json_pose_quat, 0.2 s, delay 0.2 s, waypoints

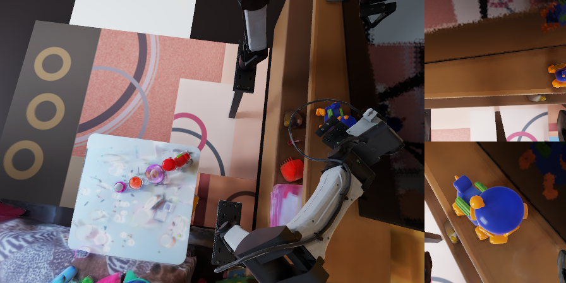R 293 48 449, 34 55 -76, 86 -51 2, 98. L 274 347 592, 46 -3 -89, -1 -100 3, 98. Camera -74 -136 1091, -2 16 -99, 99 13 0
{"right": {"position": [0.293, 0.048, 0.449], "rotation": [0.164, -0.815, -0.465, -0.304], "gripper": 0.098}, "left": {"position": [0.274, 0.347, 0.592], "rotation": [0.016, 0.971, -0.002, 0.237], "gripper": 0.098}}

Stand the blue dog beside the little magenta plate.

{"right": {"position": [0.298, 0.051, 0.454], "rotation": [0.173, -0.813, -0.460, -0.313]}, "left": {"rotation": [0.015, 0.971, -0.003, 0.238]}}
